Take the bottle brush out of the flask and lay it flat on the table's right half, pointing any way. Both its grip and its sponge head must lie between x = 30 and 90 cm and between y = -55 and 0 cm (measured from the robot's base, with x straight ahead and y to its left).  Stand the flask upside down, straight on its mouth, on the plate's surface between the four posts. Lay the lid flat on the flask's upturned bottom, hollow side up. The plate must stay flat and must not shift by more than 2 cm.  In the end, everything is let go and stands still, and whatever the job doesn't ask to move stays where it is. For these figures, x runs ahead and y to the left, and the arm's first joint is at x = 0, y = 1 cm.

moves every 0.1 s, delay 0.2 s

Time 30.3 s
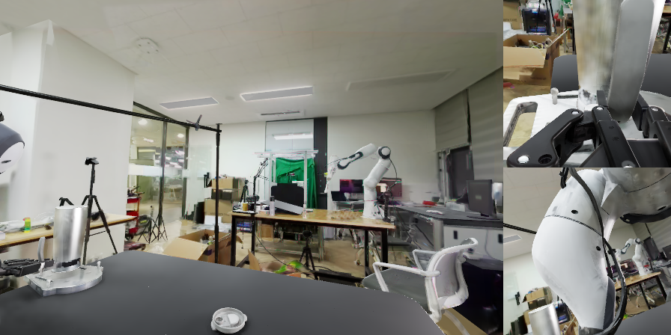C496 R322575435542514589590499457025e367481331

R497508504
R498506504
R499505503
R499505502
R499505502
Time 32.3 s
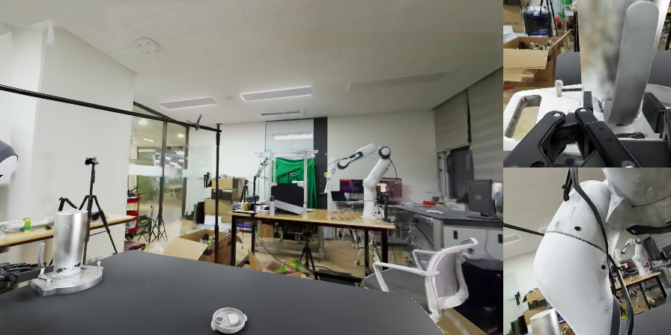C496 R321579436542512590591500458050e366487330

R503503498
R503502498
R502502499
R502501499
R502501499
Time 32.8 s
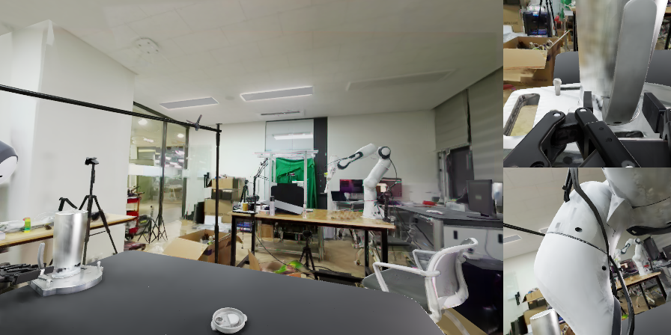C496 R321579436542512590591500457050e366487330

R496497488
R491494476
R490488464498502502500
R490481457497503504500
R516475456493507509500
R542471458491510514500
R572473464489512517500
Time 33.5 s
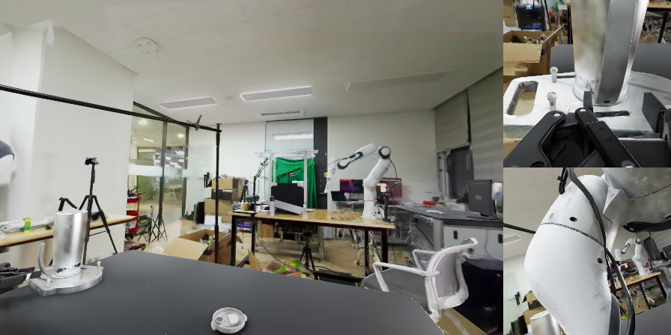C496 R319579426546516588589499454050e366483330

R593475468488512518500e559403516
R604480470488512518500e566404511
R606485468489511519500
R605487467490511519469
R602488465490511520469
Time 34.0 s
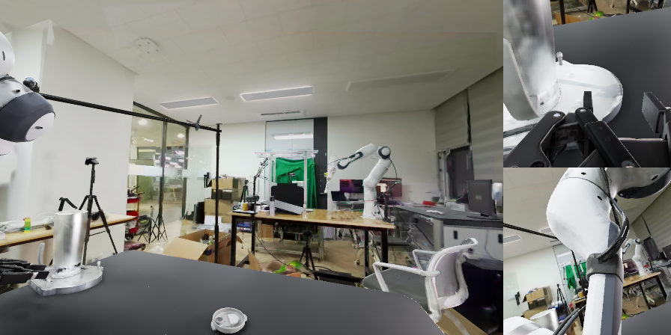C496 R342574415556536575579506438050e380460335

R600489466490512520471
R598489467490512520480
R597489468490513521489
R595489469491513521500e554443462
R594489470491514521500e550449460
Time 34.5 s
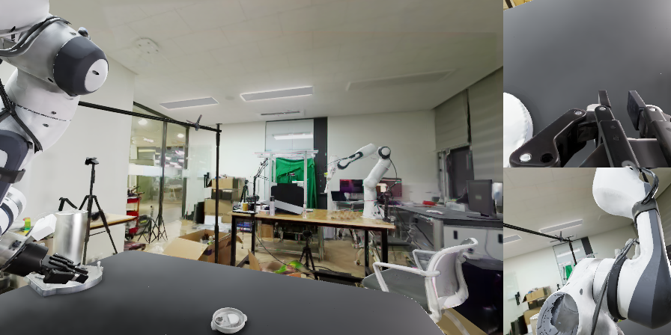C496 R380574406556558559566512426020e405439334

R594490472491514521500
R593490473491514521500
R592491475491514521500
R591492476490514521500
R590494478489513521500
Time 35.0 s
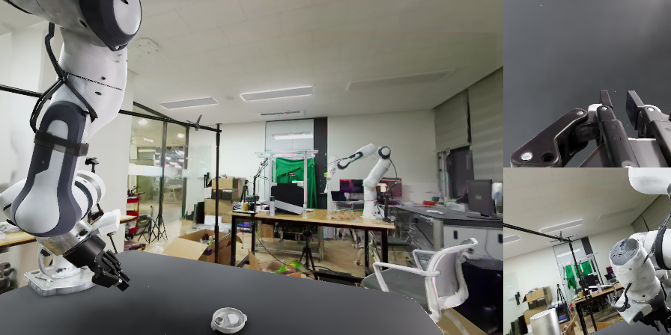C496 R417574397548578540548515414019e427425323

R589495480489513522500
R588496482490513522500
R585497486491513522500
R560497495495508517500
R558499497495508517500
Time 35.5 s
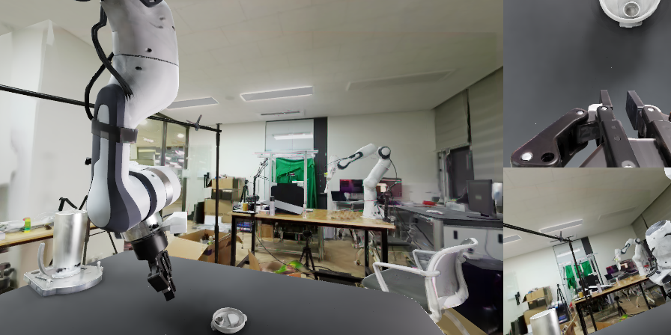C496 R453574387532593517526509404019e445422312

R535502502498505513500
R542504502496506515500
R552507499494508517500
R553507499494508516500
R549507502496508515500e539526485
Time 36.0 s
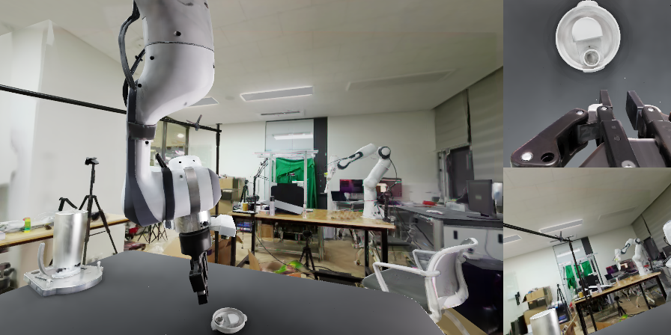C496 R473574381515599505513503401019e458424304

R531507505498505510500
R515506508499502506500
R504503510
R500500510
R502498508
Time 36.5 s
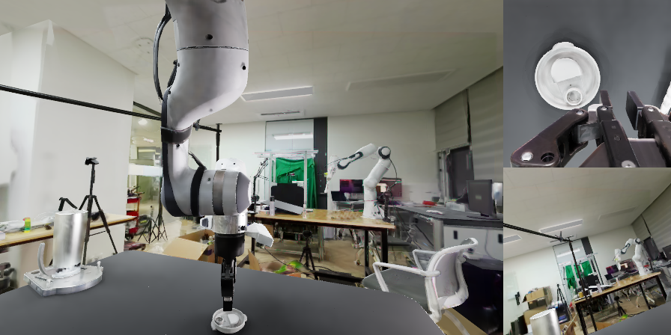C496 R487577379501600499506499400019e468429298

R505498506
R506499505
R504500503
R502501502
hold
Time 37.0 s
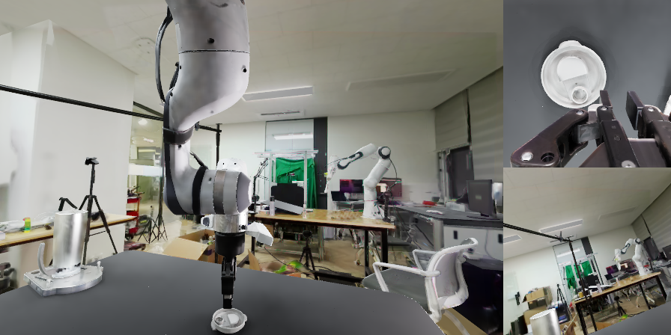C496 R487576381500600499506499400019e469430299

hold
hold
hold
hold
hold
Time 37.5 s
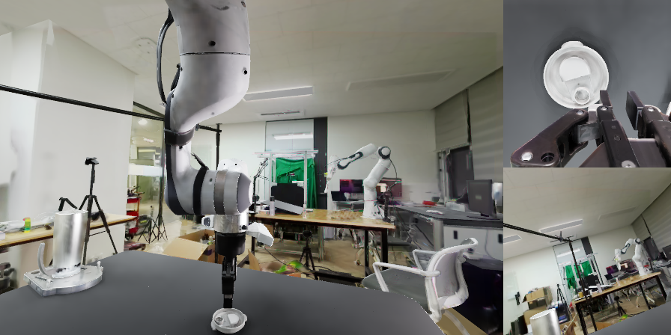C496 R487576381500600499506499400019e469431299

hold
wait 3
R500512500
R500524500
R500534501
R500540504
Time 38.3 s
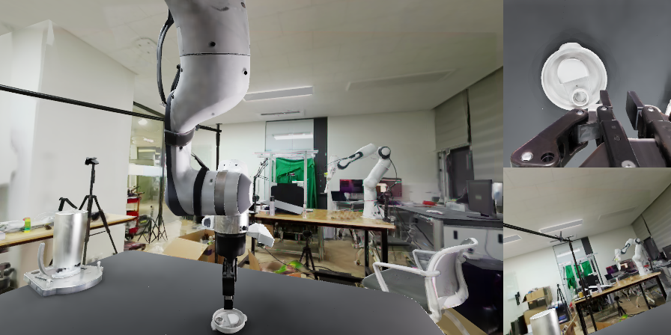C496 R487577381500600498506498400019e469431300

R500537506
R501531507503500499500
R501524507503501499500
R502519507503501499500
R502513507503501499500
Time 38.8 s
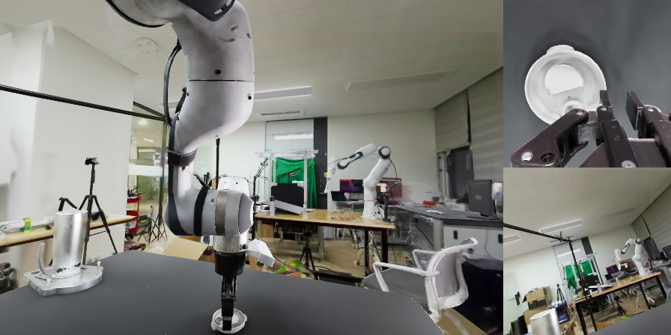C496 R487588379499600496507497400019e471438304

R501509506503501498500
R501506506503501498500
R500504505503501498500
R500503505503501498500
R500503505503501499500
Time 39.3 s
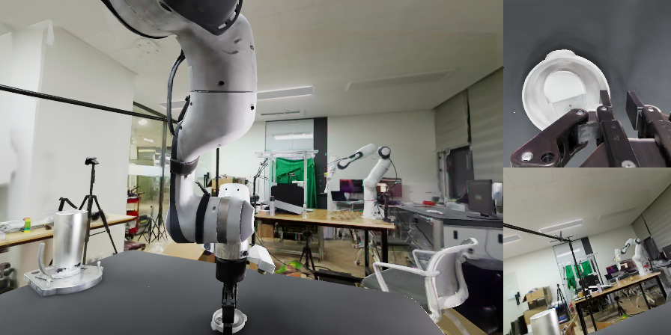C496 R487592380499600497507497400019e472441305

R500504503
R499503501
hold
hold
hold
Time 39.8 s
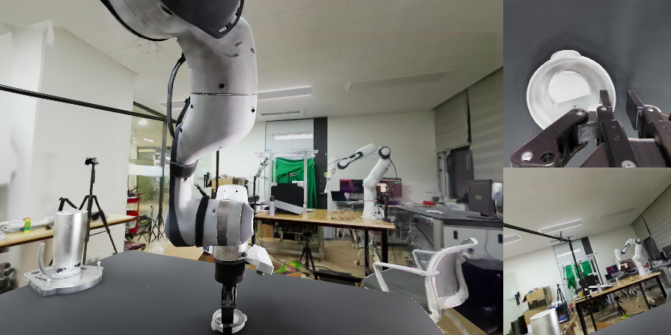C496 R487592381500600499506499400019e472441306

hold
hold
hold
hold
R498499501
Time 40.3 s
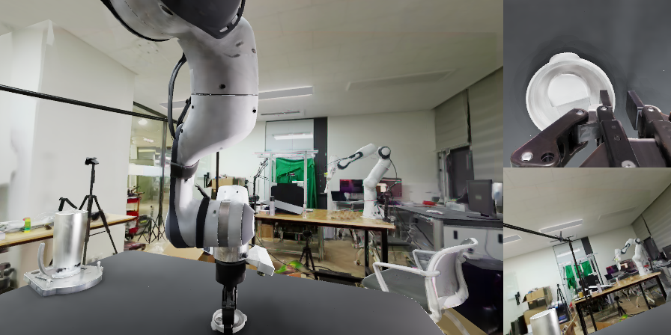C496 R488593381500600499505499400019e473442305

R498499501
hold
hold
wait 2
R500500499500499500481
R500500499500499500481
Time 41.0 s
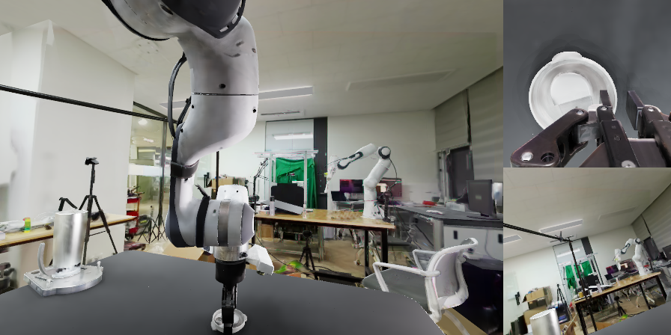C496 R487592381500600500505500400019e473442305

R500500499500499500483
R500500499500499500492
hold
hold
hold
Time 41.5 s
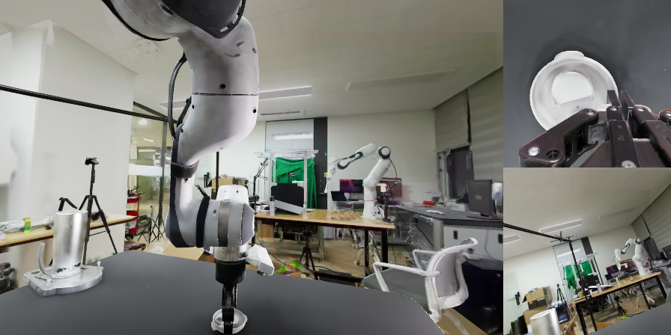C496 R487592381500600500506500400004e473442305

hold
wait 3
R499486499
R499471499
R482457505500498500496
R466445508499497499496
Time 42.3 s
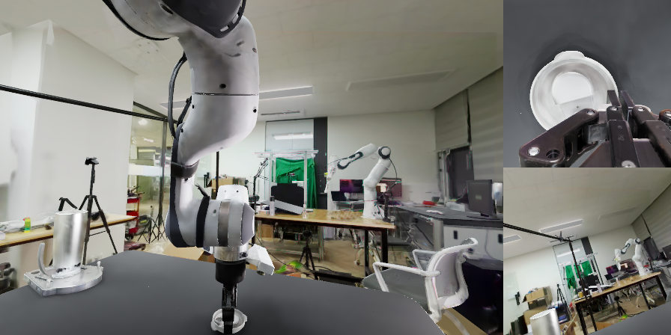C496 R487592382500600500506500400004e473441305

R446439512497495499496
R432437513496495498496
R426437514496496498496
R425440514496497497496
R426442514496498497496
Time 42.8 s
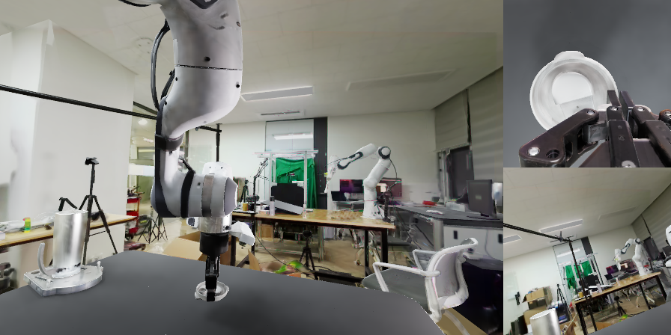C496 R472575390498600503514503401004e467432302

R427445514496498497496
R427447515497499497496
R427448517497499497496
R427450518497499497496
R426451520497499497496
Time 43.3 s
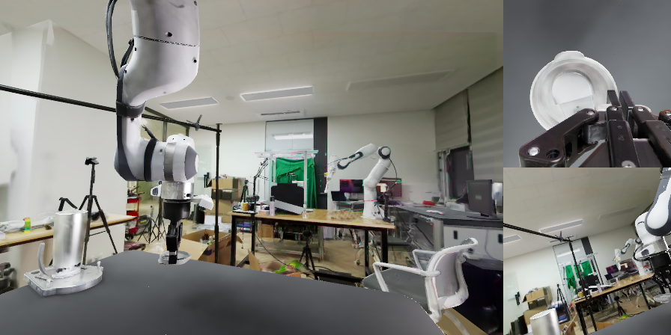C496 R442557399498600502522502403004e454421304

R425452524498499498496
R424453526498499498496
R422455527498499498496
R421456528498500499496
R418458529498500499496
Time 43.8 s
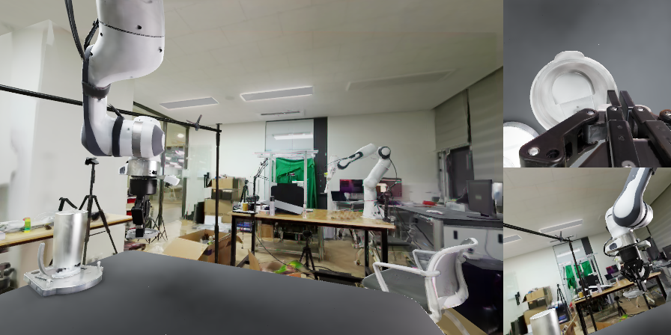C496 R413541407500600501529501404004e442417307

R416461530498500500496
R414465531497500501496
R412470532497500502496
R411475534497500502496
R412480536497500502496
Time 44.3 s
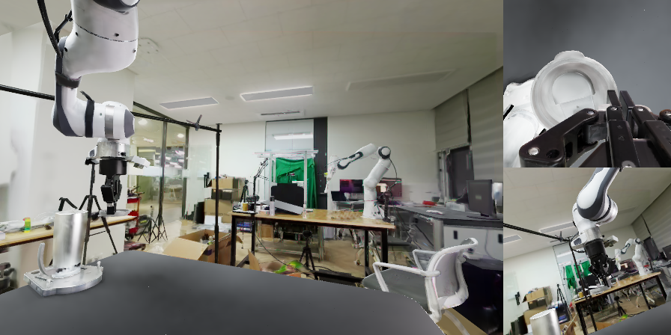C496 R383527416502600502535501406004e431418314

R412486537497500501496
R411491538497499500496
R417497537
R422501535497500500496
R439504529
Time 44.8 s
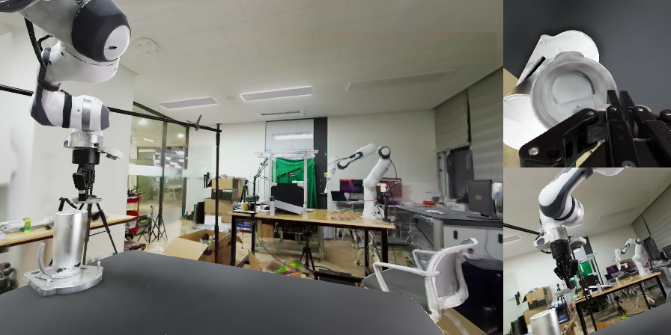C496 R348519428500600502541501409004e416430328

R453506524498502500496
R472504517498503500496
R485502511498503499496
R493499507499503499496
R496497504
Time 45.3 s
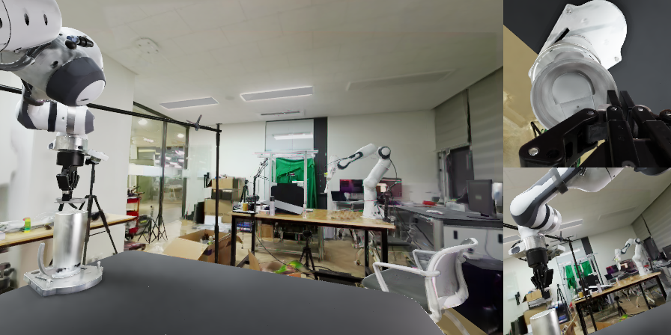C496 R332521434500600500542501409004e402443336

R496496501
R495497499
R495497499
R495499499
R497500499
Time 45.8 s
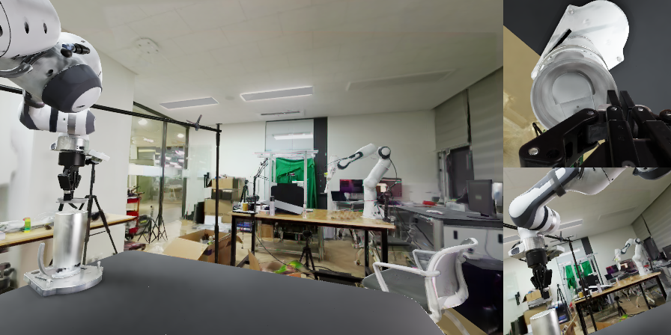C496 R332520436500600500540500408004e400446337

hold
hold
hold
hold
hold
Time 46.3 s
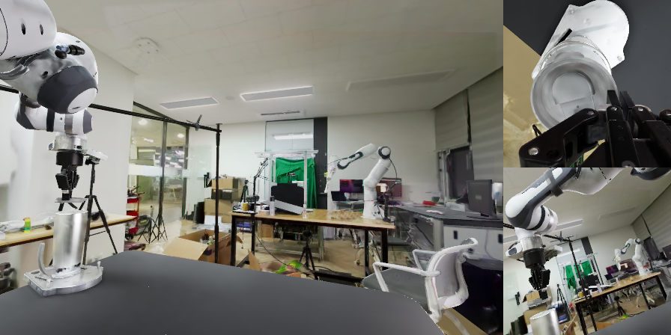C496 R331520436501600500540500408004e398447337

hold
hold
hold
hold
hold
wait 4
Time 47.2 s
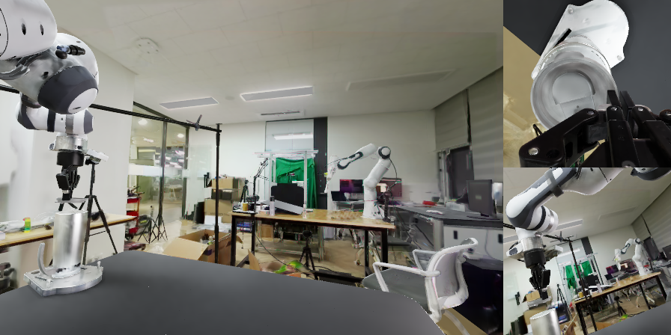C496 R331520436501600500539499408004e398447337

R501509500
R502519502
R502523503
R501523505
R499520506
R499517506
R499511507
R500507507
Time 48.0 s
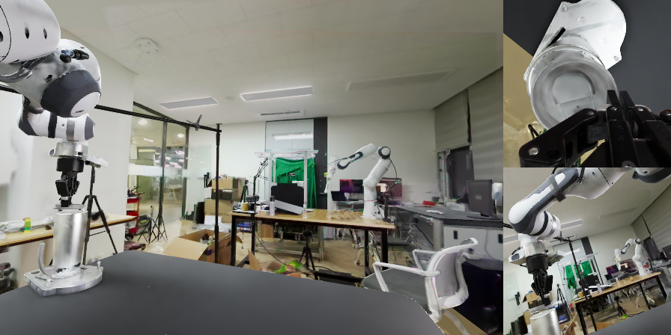C496 R331526435500600497539497408004e399448338

R500505508
R501504508503500499496
R501504508503500499496
R501504508503500499496
R500504507
R500503505
R499502503
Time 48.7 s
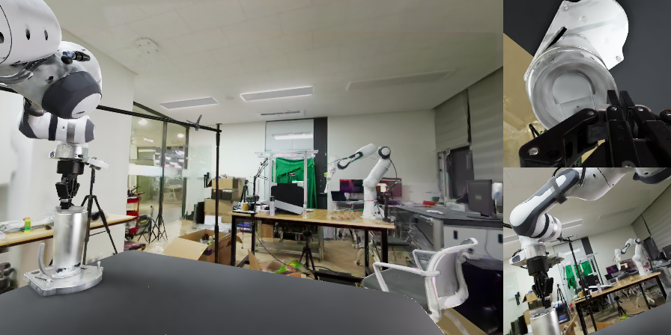C496 R331528435500600498539498408004e399449338

R499501502
hold
hold
hold
R501501500500500500515
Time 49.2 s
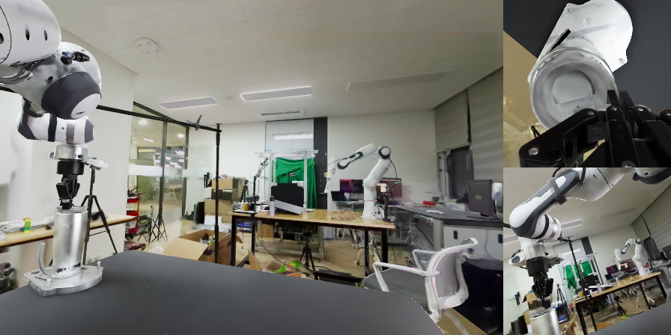C496 R331528436501600500540500408004e399449338

R501501500500500500515
R501501500500500500515
R500500500500500500506
R499498500
R499498500
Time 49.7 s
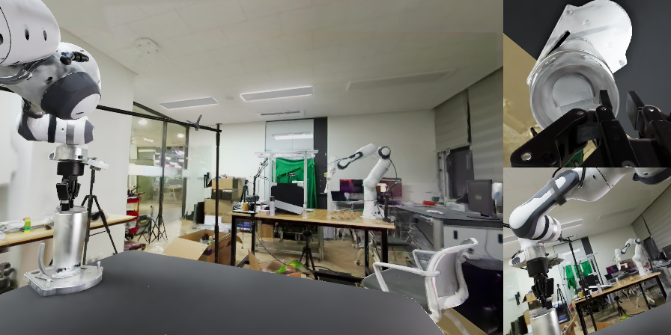C496 R332529436501600500540499408019e399449338

R499498500
R499498500
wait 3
R500487500
R500475500
R500455499
R502438497
R503437494498499499540
R502442493497499500540
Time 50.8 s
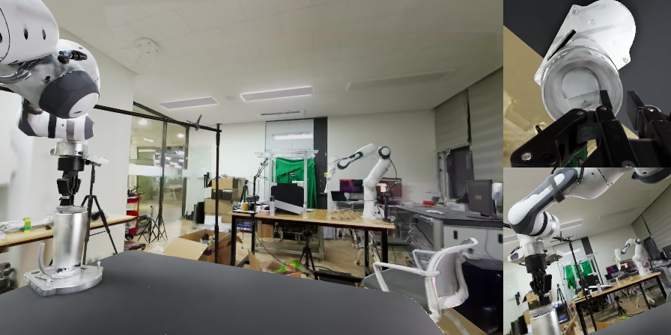C496 R331523438500600502539501408019e398448338

R502464492496498500538
R501483492496497501530
R500497492495497502522
R501502492495497502514
R501502492495497502506
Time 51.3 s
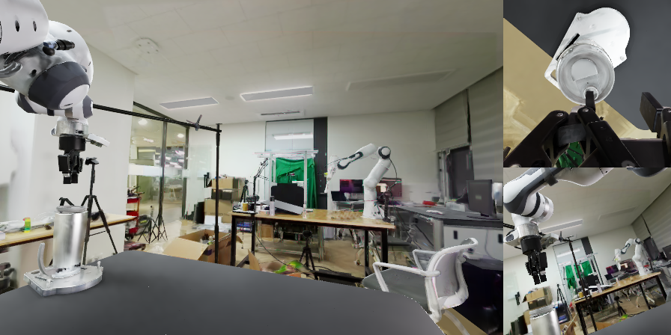C496 R331506438502600504538503407054e395445335

R501502493495497502500
R502501495496498501500
R502501498
hold
hold
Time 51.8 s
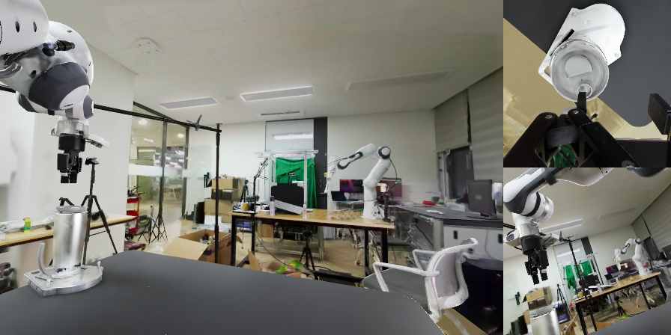C496 R331506437501600500540500408060e395445335

hold
hold
hold
hold
hold
